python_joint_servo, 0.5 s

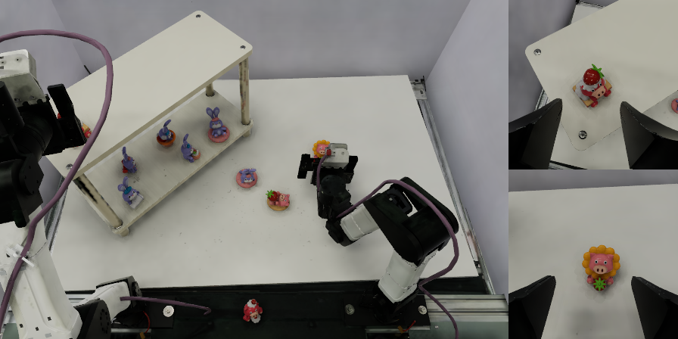R joints 32 101 24 72 34 3, 385 -179 90, 100 -5 -7, -5 -100 -1, 82. L joints 14 66 112 -71 1 0, 239 358 434, 88 20 -43, 22 -97 0, 64. Camera -165 9 952, 51 0 -86, -1 -100 0
right.servo_j([0.559, 1.766, 0.412, 1.256, 0.594, 0.061])
right.gripper.move(0.082)
left.servo_j([0.243, 1.151, 1.956, -1.246, 0.024, -0.001])
left.gripper.move(0.064)

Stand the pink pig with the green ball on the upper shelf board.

right.servo_j([0.548, 1.781, 0.409, 1.250, 0.618, 0.065])
right.gripper.move(0.083)
left.servo_j([0.243, 1.163, 1.964, -1.253, 0.023, -0.001])
